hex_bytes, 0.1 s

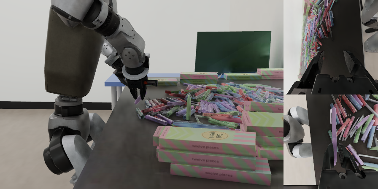R -9 202 884, 10 82 56, 98 1 -18, 11. L -31 204 1156, 55 60 -58, -71 70 5, 49. Camera 258, 0 22 98, 100 1 0

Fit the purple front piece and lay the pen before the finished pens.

7CE80E7E17EF7F380EFFF800800800800800800647
